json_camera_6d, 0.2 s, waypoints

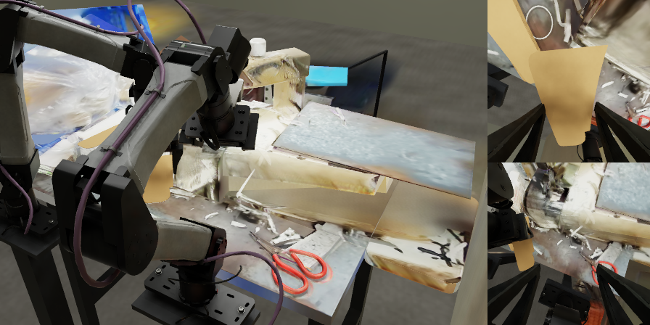R -37 -36 847, 7 39 92, 99 9 -11, 78. L -185 15 1000, 1 84 54, 99 -6 8, 66. Camera 677, 0 -84 -55
{"right": {"position": [-0.037, -0.036, 0.847], "rotation": [0.129, -0.917, 0.377, 0.989, 0.092, -0.114], "gripper": 0.078}, "left": {"position": [-0.185, 0.015, 1.000], "rotation": [-0.104, -0.541, 0.834, 0.995, -0.063, 0.083], "gripper": 0.066}}

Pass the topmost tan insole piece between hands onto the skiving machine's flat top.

{"right": {"position": [-0.099, -0.025, 0.867], "rotation": [0.040, -0.950, 0.311, 0.999, 0.035, -0.022], "gripper": 0.079}, "left": {"position": [-0.197, -0.059, 0.996], "rotation": [-0.059, -0.543, 0.837, 0.998, -0.035, 0.047], "gripper": 0.062}}
